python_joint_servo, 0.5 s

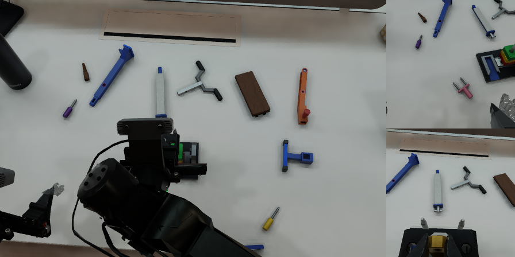R joints 59 115 103 -33 49 34, 375 73 225, 87 2 -50, 4 -100 3, 16. L joints 2 46 42 -31 10 7, 287 285 210, 80 -15 -58, -18 -98 0, 88. Camera 149 0 765, 42 2 -91, 5 -100 0
right.servo_j([1.033, 2.012, 1.799, -0.569, 0.847, 0.594])
right.gripper.move(0.016)
left.servo_j([0.033, 0.795, 0.737, -0.536, 0.176, 0.123])
left.gripper.move(0.088)

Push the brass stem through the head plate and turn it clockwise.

right.servo_j([1.002, 2.039, 1.829, -0.549, 0.826, 0.565])
right.gripper.move(0.000)
left.gripper.move(0.089)
